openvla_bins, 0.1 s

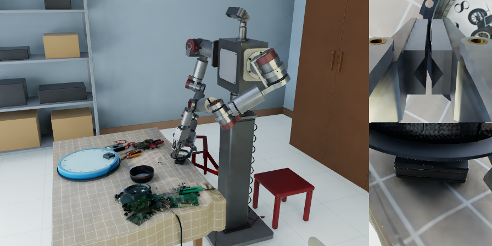R -12 204 2044, -25 67 -70, -96 -10 25, 74. L -54 185 1960, -26 82 52, 65 -24 72, 2. Camera 916, 0 -94 -34

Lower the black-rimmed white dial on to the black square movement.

129 125 131 128 128 128 234 128 128 128 128 128 128 0
